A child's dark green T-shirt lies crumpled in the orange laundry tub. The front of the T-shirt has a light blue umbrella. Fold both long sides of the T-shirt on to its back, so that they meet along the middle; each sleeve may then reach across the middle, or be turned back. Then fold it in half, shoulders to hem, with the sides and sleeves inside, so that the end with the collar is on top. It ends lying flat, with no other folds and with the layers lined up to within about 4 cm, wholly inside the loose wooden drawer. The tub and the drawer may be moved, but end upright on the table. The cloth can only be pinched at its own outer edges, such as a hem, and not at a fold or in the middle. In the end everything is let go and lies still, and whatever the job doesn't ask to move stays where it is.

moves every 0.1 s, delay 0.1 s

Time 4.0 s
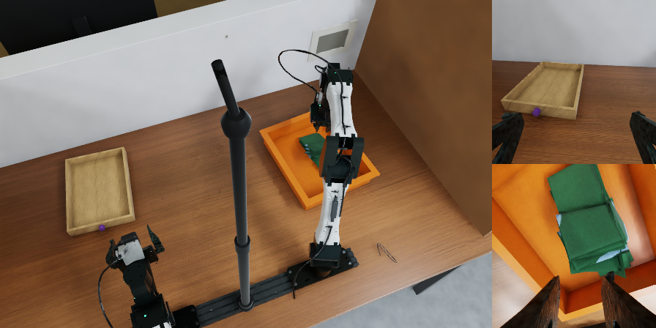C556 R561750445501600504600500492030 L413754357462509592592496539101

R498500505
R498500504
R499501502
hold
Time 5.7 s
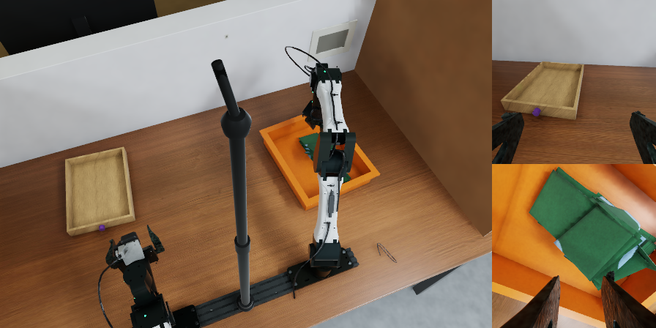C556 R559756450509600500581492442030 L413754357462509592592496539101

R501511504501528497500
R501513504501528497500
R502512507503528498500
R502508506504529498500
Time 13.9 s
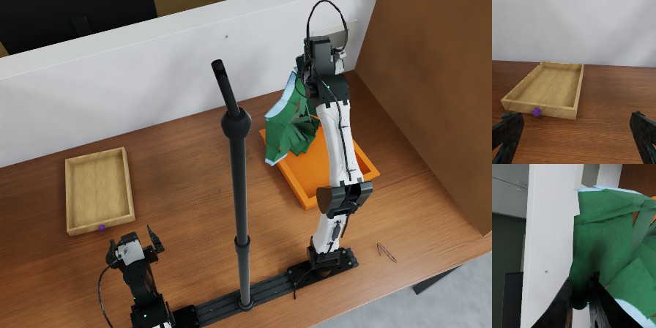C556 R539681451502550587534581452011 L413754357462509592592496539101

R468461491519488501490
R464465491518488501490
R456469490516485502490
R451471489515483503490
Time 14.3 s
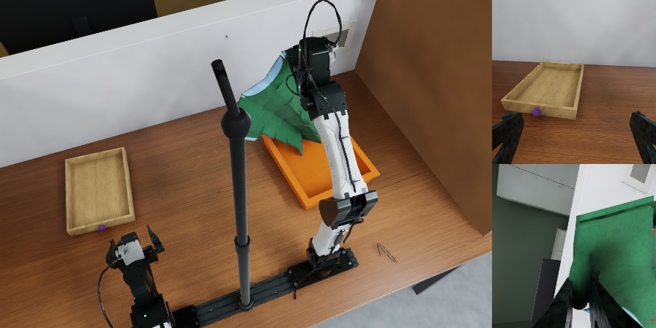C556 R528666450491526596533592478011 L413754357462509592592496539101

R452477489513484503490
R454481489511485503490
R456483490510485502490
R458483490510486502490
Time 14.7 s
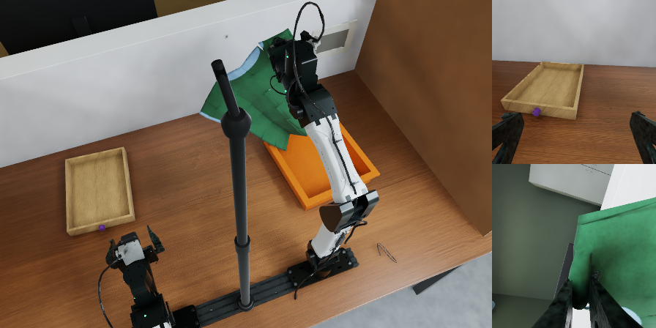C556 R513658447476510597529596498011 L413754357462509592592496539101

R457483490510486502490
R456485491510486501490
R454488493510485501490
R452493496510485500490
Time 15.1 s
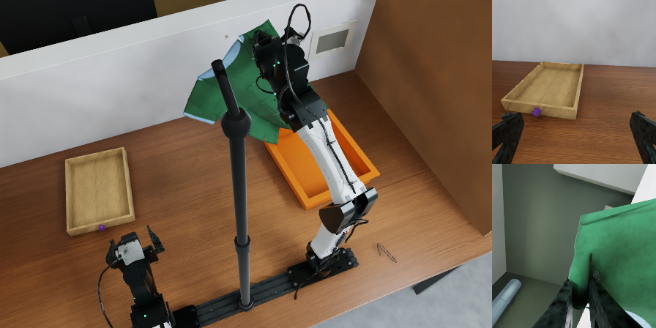C556 R499647442463491592520597517011 L413754357462509592592496539101

R452500499508486499490
R449506500505486497490
R448507498504487496490
R455506498504489496490
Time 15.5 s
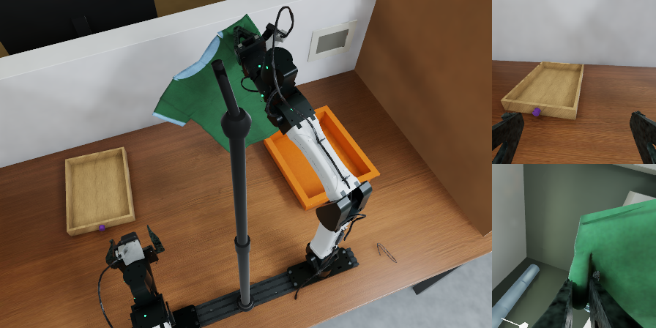C556 R487645441453483587514596526011 L413754357462509592592496539101

R457502495504489497490
R458499491505489498490
R465496491505491498490
R463499491504490498490
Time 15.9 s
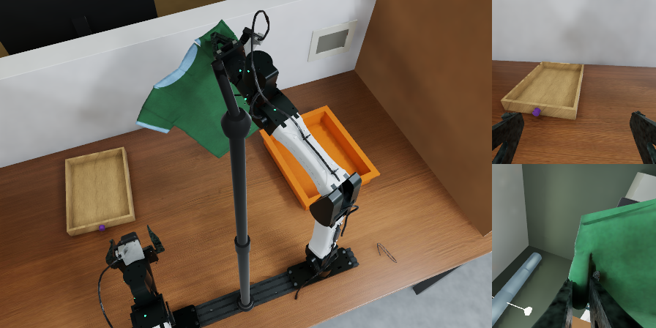C556 R474648439445484582513595528011 L413754357462509592592496539101

R461501491504490498490
R466500491504491498490
R463502491504490498490
R460501490505490498490
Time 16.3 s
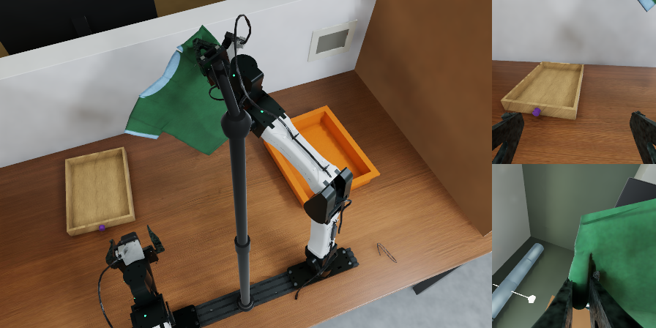C556 R463651437439484577511595529011 L413754357462509592592496539101

R465499491505491499490
R463502490504490498490
R460503491504490498490
R466500491505491499490
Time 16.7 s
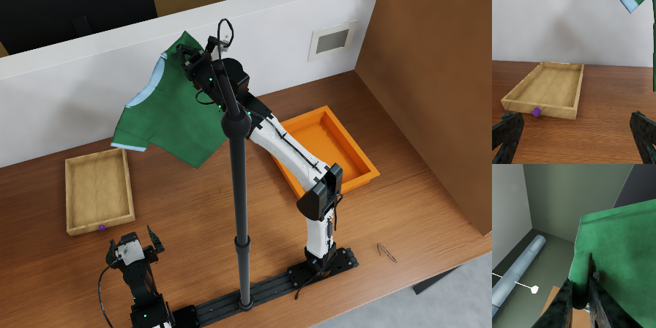C556 R452653435433484572509595530011 L413754357462509592592496539101

R463502490504490499490
R460503490504489499490
R466501490504490499490
R464503489504490499490
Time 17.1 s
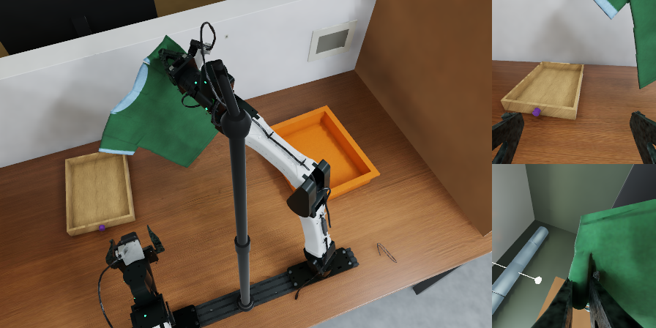C556 R440656432426484566507595531011 L413754357462509592592496539101

R466502490504491499490
R466501490504491499490
R475501492504492499490
R479502494504493499490
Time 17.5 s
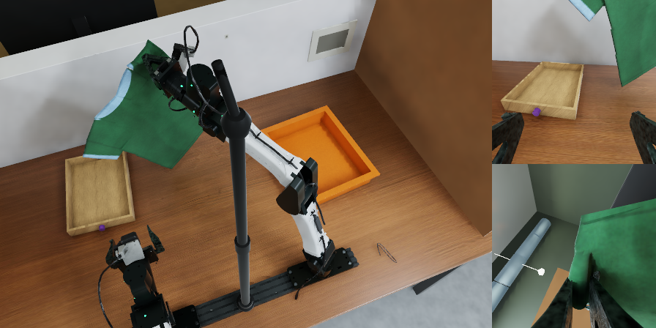C556 R431657429422483561504595532011 L413754357462509592592496539101

R480501494504494499490
R480500493504494499490
R481501493503494499490
R483503494503494498490
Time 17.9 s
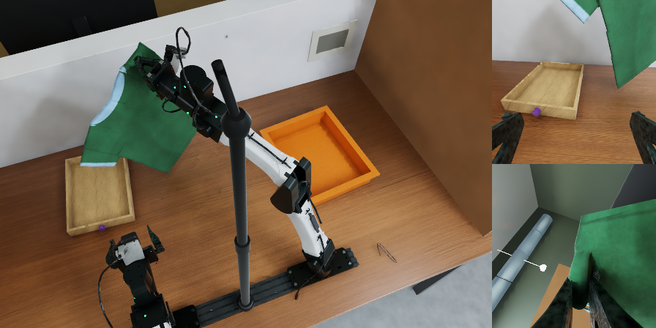C556 R427657429421482559503594533011 L413754357462509592592496539101

R484502495503494498490
R484502495503494498490
R484502494503495499490
R485503494503495499490
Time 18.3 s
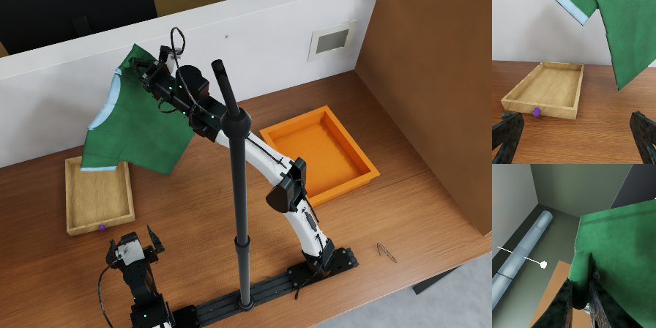C556 R424658428419482557503594533011 L413754357462509592592496539101

R488503495503496499490
R491501497503496499490
R493500498503497499490
R494500497503497499490
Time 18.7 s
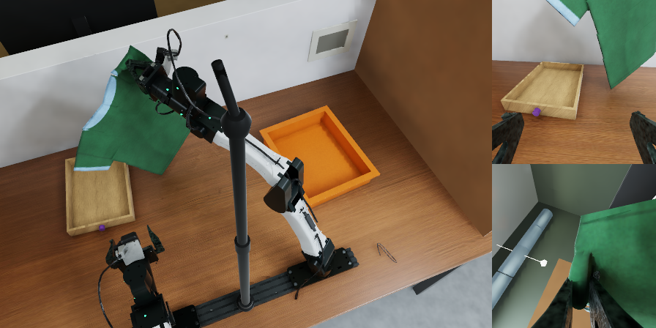C556 R422659427419482556502594533011 L413754357462509592592496539101

R494501498503497499490
R494501498503497498490
R494501498502497499490
R496501499
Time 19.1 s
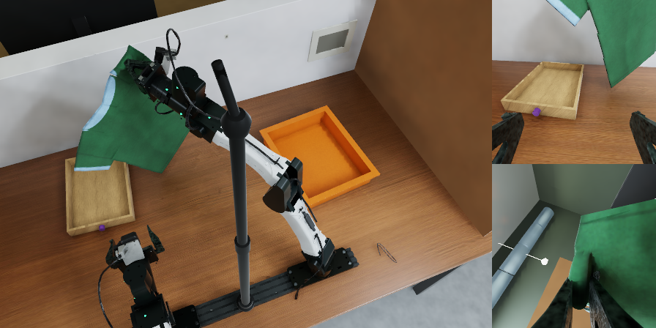C556 R422658427418482554502594534011 L413754357462509592592496539101

hold
hold
hold
hold
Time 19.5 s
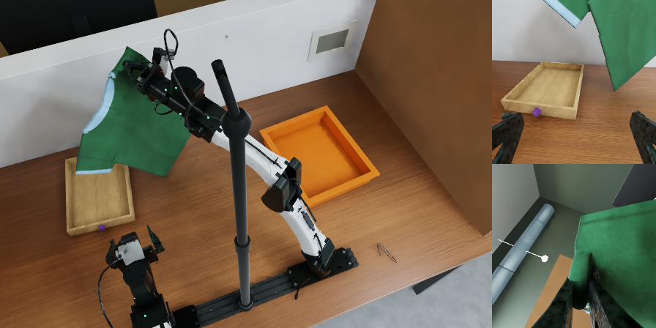C556 R421659426417482552502594535011 L413754357462509592592496539101

hold
hold
hold
hold
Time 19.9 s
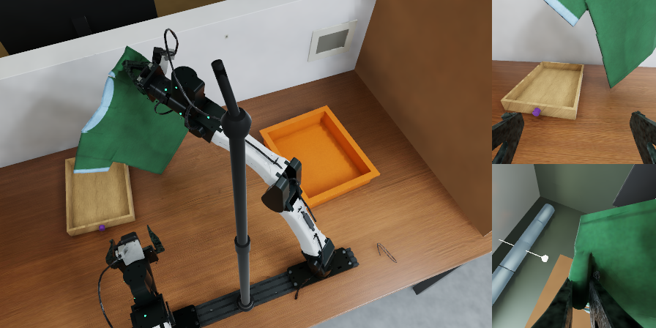C556 R421658426417482552502593535011 L413754357462509592592496539101

hold
hold
hold
hold
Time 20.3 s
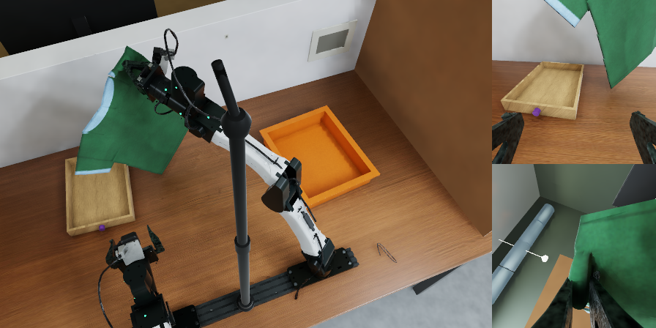C556 R421658426417482552502593535011 L413754357462509592592496539101

hold
hold
hold
hold
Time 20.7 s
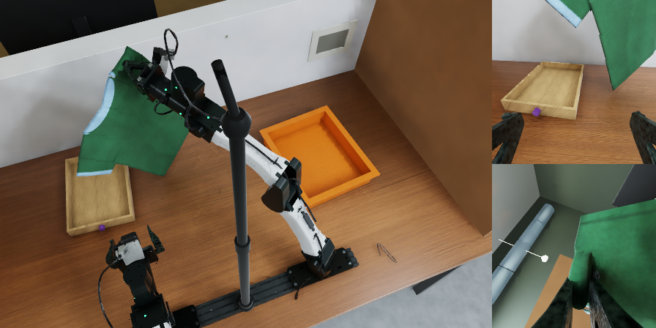C556 R421659426417482552502594535011 L413754357462509592592496539101

hold
hold
hold
hold
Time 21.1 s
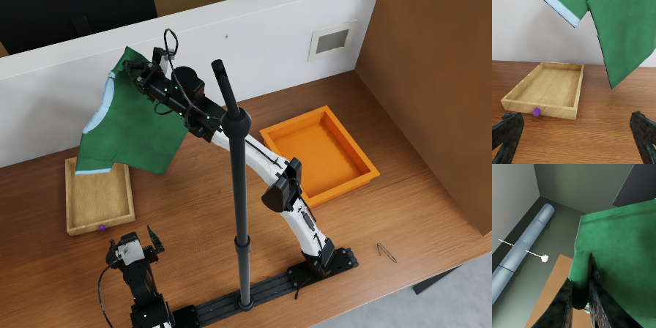C556 R421659426417482552502594535011 L413754357462509592592496539101

hold
hold
hold
hold
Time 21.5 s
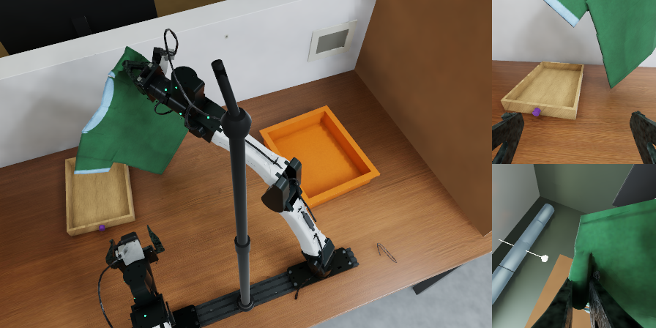C556 R421659426417482552502594535011 L413754357462509592592496539101

hold
hold
hold
hold
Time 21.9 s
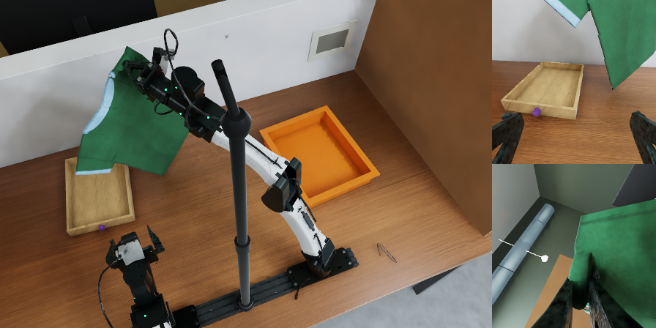C556 R421659426417482552502594535011 L413754357462509592592496539101

hold
hold
hold
hold
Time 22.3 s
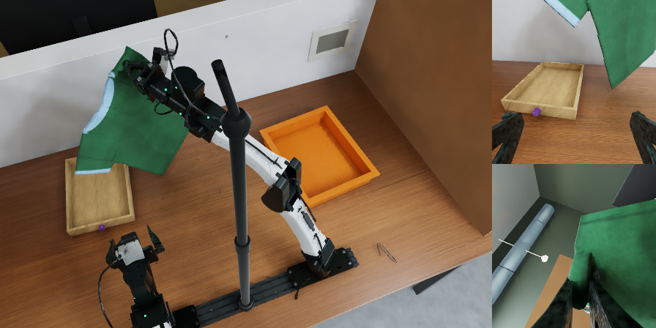C556 R421659426417482552502594535011 L413754357462509592592496539101

hold
hold
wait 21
R512489489505504500490
R524477477509507501490
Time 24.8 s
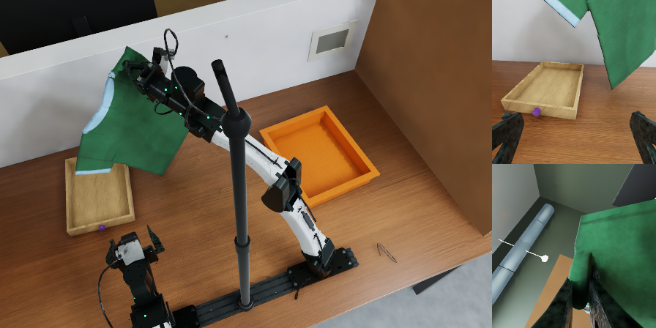C556 R421659426417482552502593536011 L413754357462509592592496539101

R534472469511510501490
R542459461514510503490
R542459464513510503490
R541469467512511502490
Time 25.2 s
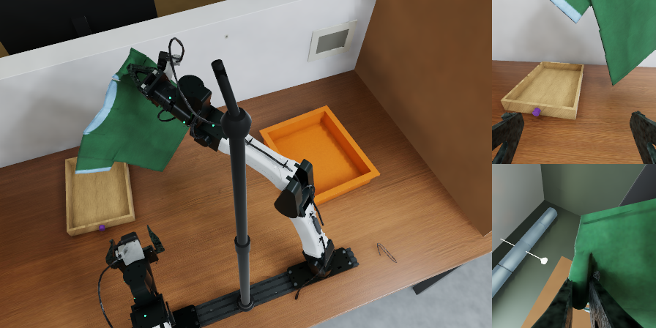C556 R427654419420476556503590543011 L413754357462509592592496539101

R538482469511512501490
R532492472509511499490
R534495472509511499490
R537494470509512500490
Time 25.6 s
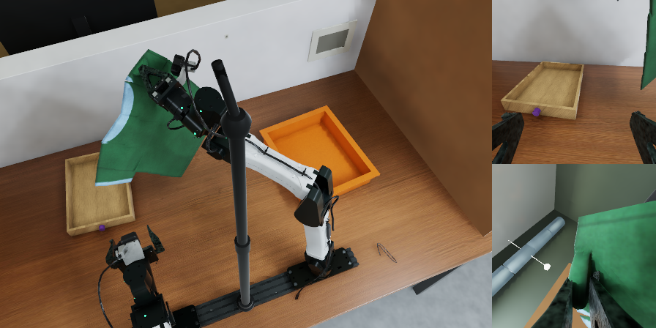C556 R437647410427467559504585553011 L413754357462509592592496539101

R537494471509511500490
R538495469508511500490
R539498469507510500490
R535502472505509499490
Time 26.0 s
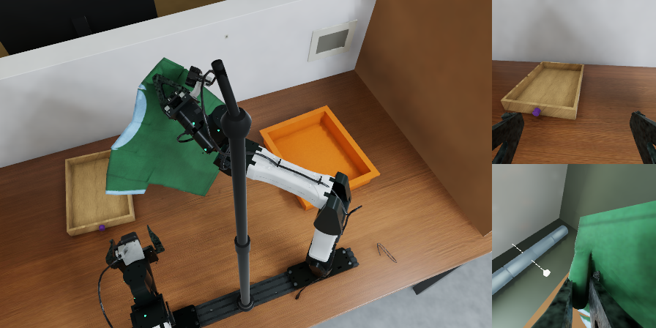C556 R447645401433459562506580559011 L413754357462509592592496539101

R536503472505509499490
R537506471505510499490
R533507473504509498490
R534510474504509498490
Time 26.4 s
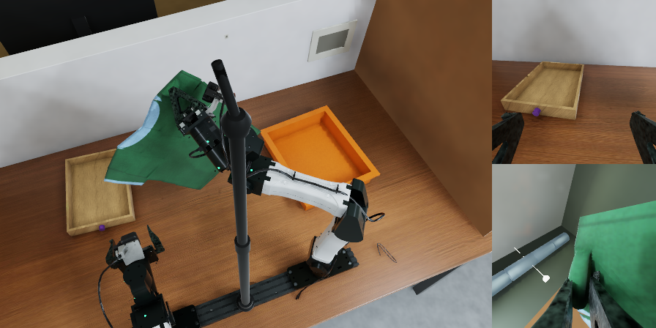C556 R457645392438455565508578562011 L413754357462509592592496539101

R534513474504509499490
R525513481503507497490
R522517483502506496490
R522520483501504496490
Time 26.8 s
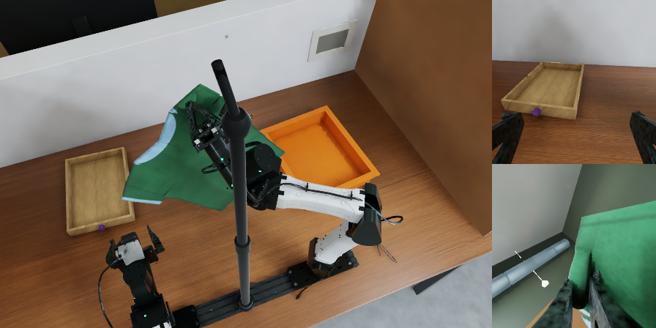C556 R466646384444451566510576564011 L413754357462509592592496539101

R516519486501503496490
R517517488501503497490
R515518488501502498490
R513520487501502497490
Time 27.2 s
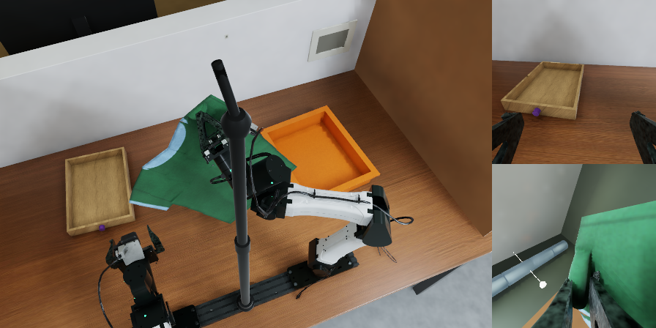C556 R471650380445451568512576564011 L413754357462509592592496539101

R509515491501502497490
R508514492501501497490
R508514492501501497490
R509513491
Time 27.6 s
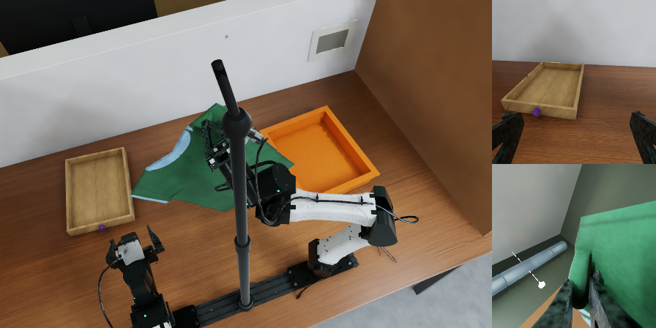C556 R473653377446451568513576564011 L413754357462509592592496539101

R509512492
R508512492
R507513492
R506513493502501497490
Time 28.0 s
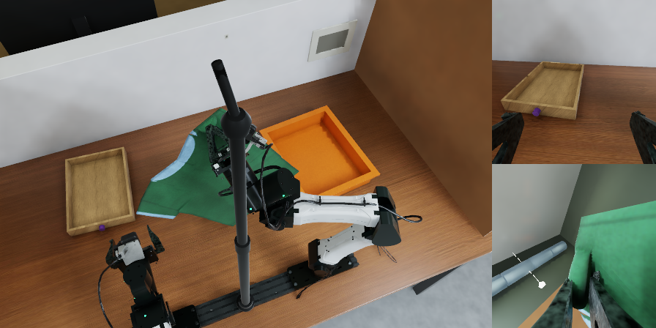C556 R475655375446451568513576564011 L413754357462509592592496539101

R505511495502501497490
R503509496502500497490
R503508496
R503507496
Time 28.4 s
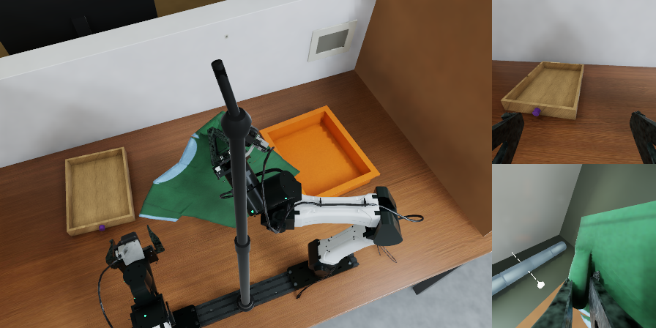C556 R476655375446451569514575564011 L413754357462509592592496539101

R502507496
R501507496
R500505496
R500503497
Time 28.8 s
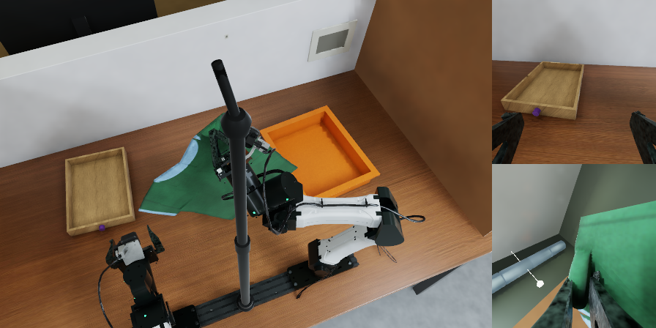C556 R477657375445452568515575565011 L413754357462509592592496539101

R500501498
hold
R500499498
hold
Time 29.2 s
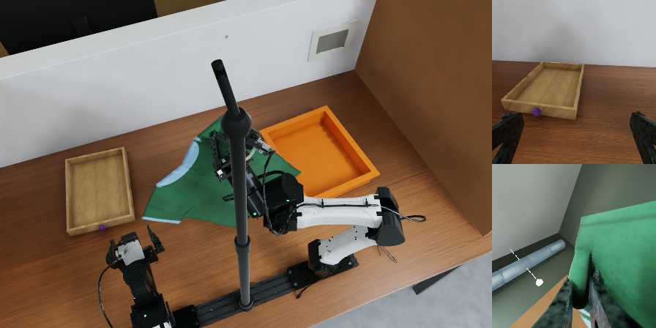C556 R477657374445452568515574565011 L413754357462509592592496539101

hold
hold
hold
hold
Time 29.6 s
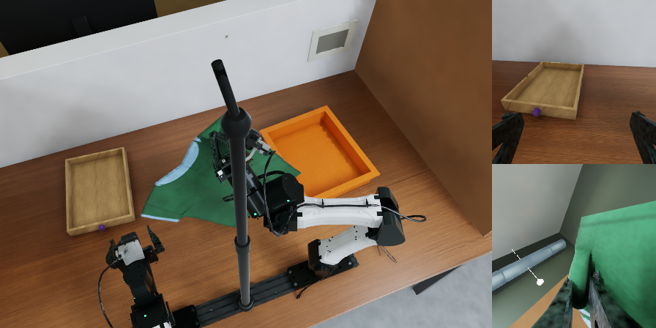C556 R477657374445451568515574565011 L413754357462509592592496539101

hold
hold
hold
hold
